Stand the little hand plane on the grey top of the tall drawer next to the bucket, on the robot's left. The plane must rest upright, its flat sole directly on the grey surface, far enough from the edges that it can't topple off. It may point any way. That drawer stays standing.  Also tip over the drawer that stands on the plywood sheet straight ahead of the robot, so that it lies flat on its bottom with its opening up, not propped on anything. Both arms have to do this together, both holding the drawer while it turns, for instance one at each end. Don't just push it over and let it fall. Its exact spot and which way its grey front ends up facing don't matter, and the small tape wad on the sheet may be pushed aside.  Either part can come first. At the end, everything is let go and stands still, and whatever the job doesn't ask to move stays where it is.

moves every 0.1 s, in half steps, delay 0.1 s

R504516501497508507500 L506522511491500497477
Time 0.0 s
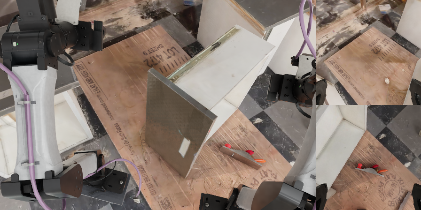C559 R589639339511588546597501477090 L452611371517554582598502478090

R511534504494518511500 L510542525485500496477
R517566507487534522500 L523584543471500492487
R526592510484548531500 L531612556462500492500
R530606510483558533500 L536628561456496492500
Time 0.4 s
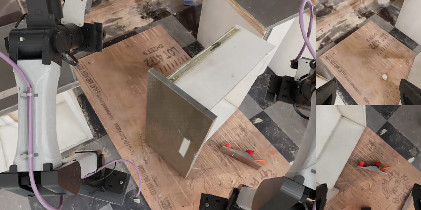C559 R590647339508591540594507466090 L456622375520564574597497477067

R530606510483564533500 L536632561458494492500
R528600508485566533500 L538624553463492494500
R528598508486568530500 L540620551465490495500
R525602504486570530500 L542624548465490495500
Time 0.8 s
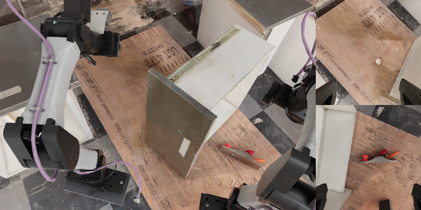C559 R594665339502596527577515438090 L462645384521581555597488480067

R521602503486570530500 L544630548465488497500
R518604501486570530500 L542634540467488499500
R516604500486570528500 L544632536467486499500
R512606498486570528500 L543632530470486501500
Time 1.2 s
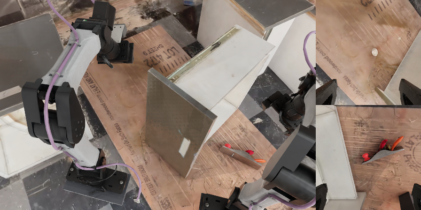C559 R597680338497598518553517417090 L469664389520590540598485485067

R510608497486570528500 L543634528472486500500
R507608493486572526500 L544638522472486500500
R507608491486572526500 L543640520474486502500
R504606489486572524500 L545642513476486502500
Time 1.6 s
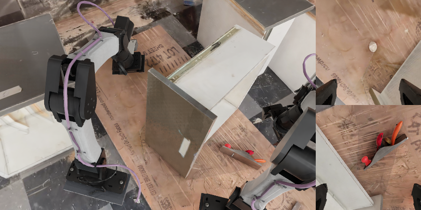C559 R599700336488599511516513402090 L478689394518596523598483494067

R504606487484572525500 L544644510476486502500
R501604482484572525500 L541644502476484502500
R501604478484572525500 L540644498478484501500
R496594474485568522500 L536626497482486503500
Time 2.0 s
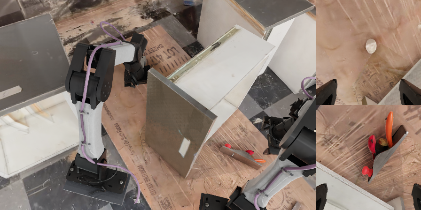C559 R600717332479597508481504402090 L484713394515598510599485502067

R494586477485562520500 L532610495486488502500
R489570483488548516500 L524582498492490501500
R488560488490536514500 L519562503496492501500
R486538490493524509500 L511534506
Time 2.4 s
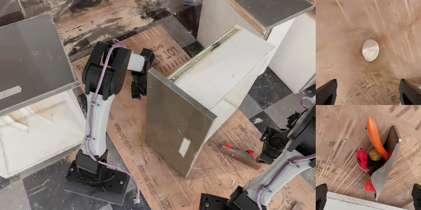C559 R599729330474596508457497410090 L489729392514599505599486507067

R488522490495516507500 L507518505
R488510490495510507500 L502508502
R488506488495506507500 L502506500
R486506486493504507500 L501506496
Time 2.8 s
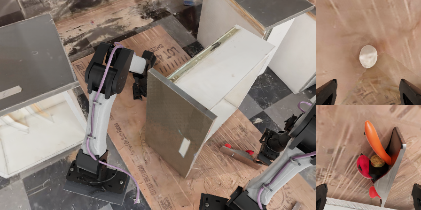C559 R600731330475596510453497412090 L489731393515599507599485508067

R485506484493504507500 L501506494494500501500
R483506484493504509500 L499506494494500501500
R483504484493504509500 L499506494494500501500
R483504484493504509500 L499506494494500503500
R483506482493504507500 L499506494494500503500
R483506482493502507500 L499506494494500503500
R483506482493502507500 L499506494494500503500
R485504484493502507500 L499506494494500503500
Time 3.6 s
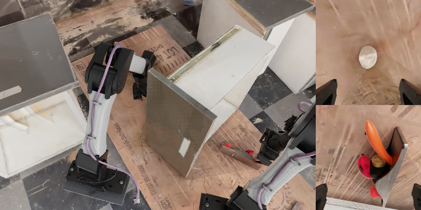C559 R600731330475596511452497412090 L490731394515599507599485508067

R485504484493502509500 L499506492494500503500
R485504484493502509500 L497506490494500501500
R485504484493502509500 L497504490
R485504484493502507500 L497502492
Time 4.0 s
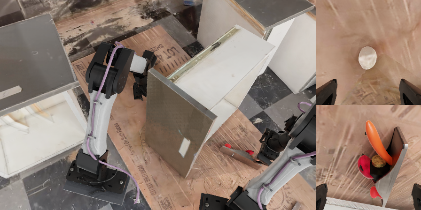C559 R600731330475596511452497412090 L490731394514599506599485508067

R483504484493502507500 L497502494
R482522487493502507500 L501522496496500503500
R478538487493504507500 L504540497
R472558490493504507500 L508560499499502504491
R471570494495504507500 L511570504501502506491
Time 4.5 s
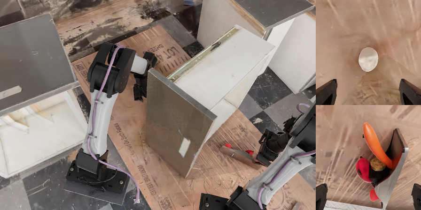C559 R599734330474596510451496413090 L490735393513599504599486508065

R474564502497504505500 L512562510505502503492
R479554507 L513550516507500503500
R485534506 L509530517508500501500
R486524504 L507518517506498501500
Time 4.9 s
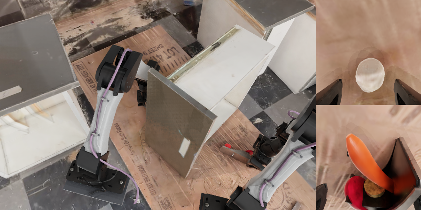C559 R596744330473596509450494414090 L492746392511599503599489507056

R486514500498500502460 L504508514506500501465
R485510496496500503460 L502504510504500501465
R483508493497500505460 L501502504502500500481
R488508498498500502460 L500502502502500500493
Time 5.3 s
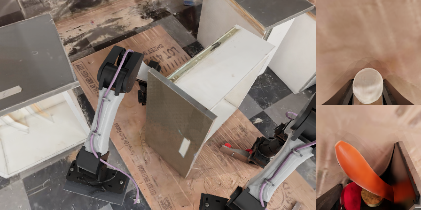C559 R596745330473596509449494414056 L492747394511599505599489507028

R488508498498500502460 L500502502502500500493
R488508498498500502460 L500502502500500500493
R482488503501502508490 L489500492501498504490
R477470508504502514490 L479496483503496506490
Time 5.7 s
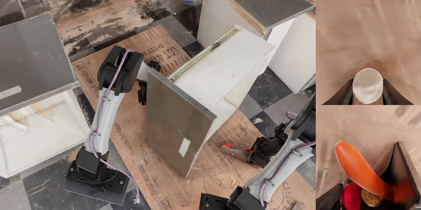C559 R596745330473596509449494414056 L492746394511599506599489507028

R487464484504502514490 L451494459506490511490
R496456460504502514490 L428492436507486517490
R506458434504502514490 L403492418508480525490
R520462418502500514490 L397492419510478527490
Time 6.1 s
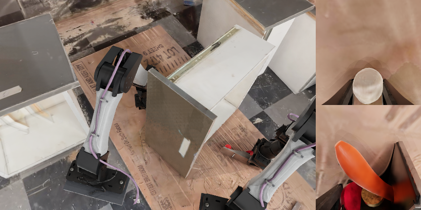C559 R597744325472595510448493415056 L487747387506600506599493510028

R500500500500500500490 L500500500500500500490
R500500500500500500490 L500500500500500500490
R488498514 L527500546503502495490
R491490497501504508490 L517502522
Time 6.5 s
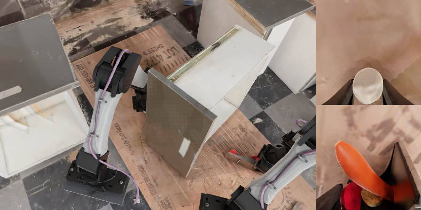C559 R600745323475596510448495415056 L486746388504599509599495512028

R491490491499504508490 L505504495
R487490492500502510490 L500506486494502499490
R485490494500502510490 L500506486
R485490494500502510490 L500506488
R485490494500502510490 L500504488
R485490494499502508490 L500504488
R485490494499502508490 L500504490
R485490494499502508490 L500504490
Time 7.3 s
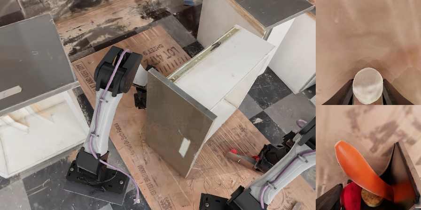C559 R601745322475596511447496415056 L487746390505599511599494511028

R479472497502502514490 L498490488
R473454498505504519490 L494476485496500501490
R477454483505502521490 L471464466499494504490
R488456472505500517490 L450454449502490510490
R494470460504498516490 L425452432506484515490
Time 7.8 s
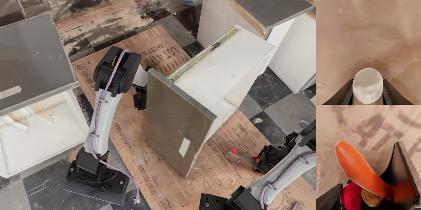C559 R600742320470595512445493417056 L484745384503600507599496512028

R493480453500494514490 L413460436515482520490
R488490461500494512490 L406480439517480522490
R487498470500492510490 L401494446518478524490
R487508478497492507490 L420506468519480519490
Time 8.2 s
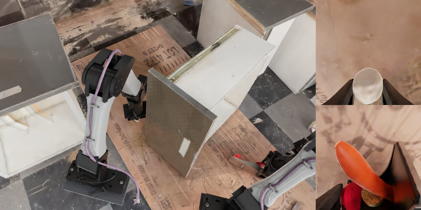C559 R602742314468594513445493417056 L471743370491599508598507519028

R489514481497492505490 L437512483520484515490
R494518485494494501490 L462512504520488509490
R500516486493496497490 L475512512515492506490
R500508488495496497529 L484508513510494502525
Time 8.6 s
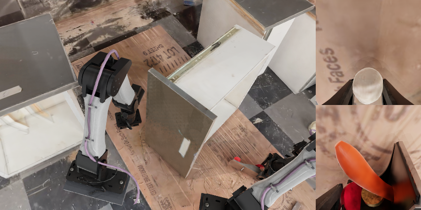C559 R603744313469594511447492415056 L465745367486598514596510525028

R497504490496498501529 L484508502505496503525
R493500491496498503525 L483504496503496504517
R495500491 L485502492
R495502491 L484502490
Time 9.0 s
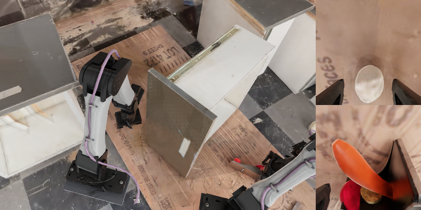C559 R603744313469594511447492415083 L465746368486598517596509526052

R497502490 L484502488
R497502490 L484502488
R497502490 L484504488
R497502490 L486502490
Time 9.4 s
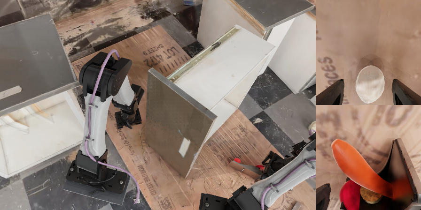C559 R603744313469594511447492415083 L465746368485598517596510526052

R497502490 L489502496
R497502490 L493500497
R497502492 L493500497
R497502492 L493502497
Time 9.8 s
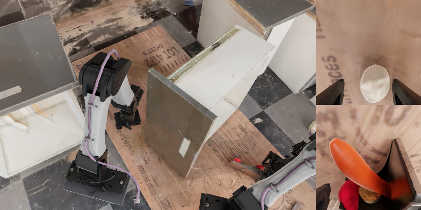C559 R602744313469594511448492415083 L464746368484597516596511527052

R499502494 L493500497
R499502496 L493500497
L493502497
L495502497
L495500497
L495500497
L495502497
R504474497504498499500 L500480498500498500524
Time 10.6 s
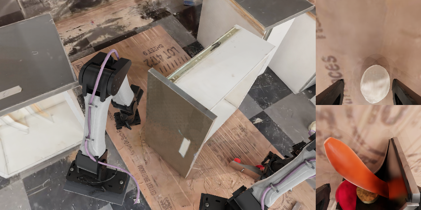C559 R602744312468594510448491415083 L464746368484597516596511527052

R505448495508496501500 L506458499500498500524
R498406502526486498500 L516414510501492496513
R494374515542476494500 L526376522505488493500
R484378531553464490500 L533354529508484489500
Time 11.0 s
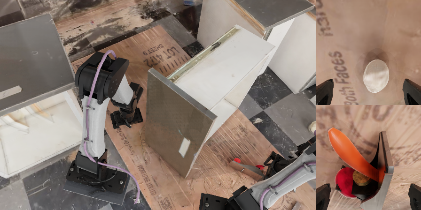C559 R603734311470594515451499413083 L464737369485597517595509531075

R480396543557458487500 L536350527506482487500
R484424555558454485500 L532356509502480486500
R492436564558454481500 L526360498500478484500
R506446578559452475500 L525358490500478484500
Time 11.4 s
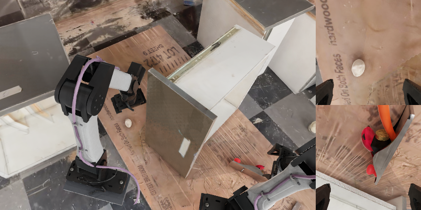C559 R601721316472590533470524408083 L470714377490596525591500541075

R515448589560452469500 L523354490501478482500
R524454602561450464500 L525350488503480481500
R531454609563450462500 L522348485505480481500
R540456615567452460500 L523350476507480479500
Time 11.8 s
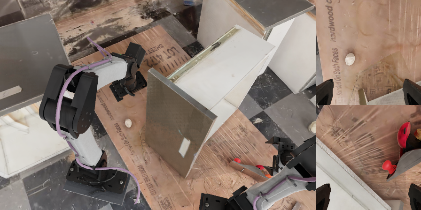C559 R601717326472584546495547412083 L473691379495595530586489550075

R547458620569454459500 L522350472509480478500
R542464619569454461500 L523350466511482476500
R538466618569454461500 L525348464513484476500
R537462610571454461500 L530350455512486474500
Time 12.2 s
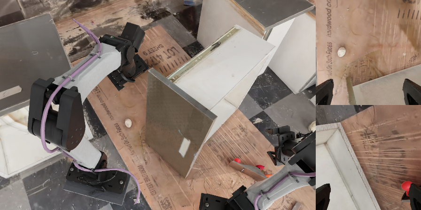C559 R605715339473574561519566428083 L476668378501593537579477557075

R534458604575454460500 L535352448512488474500
R532452592577456458500 L543360435512494474511
R527448585579456458500 L547368424512496474511
R522440578578456456500 L555384409509502476506
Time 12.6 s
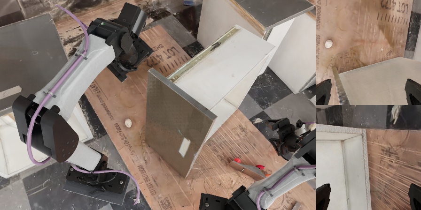C559 R609714350470560574541579453083 L484646372510589545573462557085

R521434572578456456500 L560394400505504477500
R517428570578458454500 L564416391499508482500
R514426567578458452500 L566434387496510484500
R507426570575456450500 L567458385490512489500
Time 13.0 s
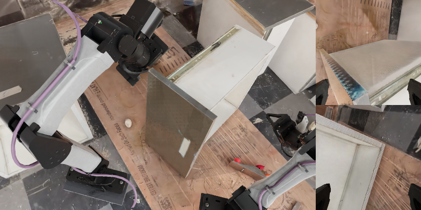C559 R611710356466545583558580481083 L496633358522586546573454551085

R499426575573454448500 L570474386487512494500
R489426585571454449500 L575490394486512498500
R481430588569454449500 L582502401486510502500
R470434598567452449500 L585508410490506502500
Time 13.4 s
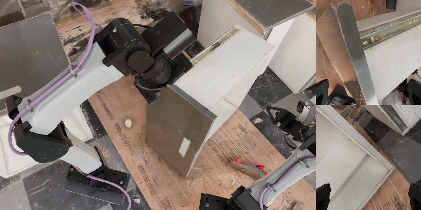C559 R611702368456528586575564517083 L512630337530588536579456543085

R464438607565452450500 L591506417494504499500
R455442606562456454500 L585504433
R448450599556458459500 L579502446501498496500
R451458580548466468500 L559500463503496495500
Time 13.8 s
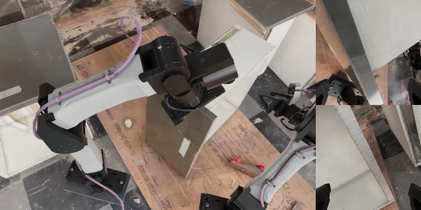C559 R605697384444518581579541546083 L528633324530590531582459540085

R460462567540472474500 L546498473505496493500
R474466540532480481500 L524490486503496493500
R485470522525486488500 L512484496503496493500
R492474511519490491500 L504482501503496493500
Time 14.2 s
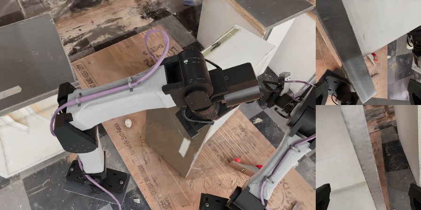C559 R600696391439515578578529556083 L534635320530590532581458541085

R493478509517490493500 L500484500503498493500
R493480509516490496500 L500488498
R493480509515490494500 L500488498
R493480509515490494500 L500488498
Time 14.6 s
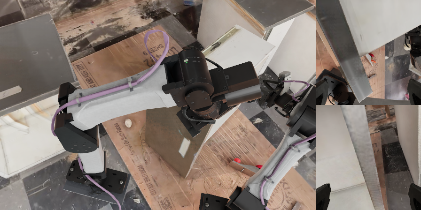C559 R600695391439515578578528556083 L534635321530590533580458542085

R493478509516490496500 L500488498
R493480507514492496500 L500488498
R493480507514492496500 L500488498
R493480507514492496500 L500488498
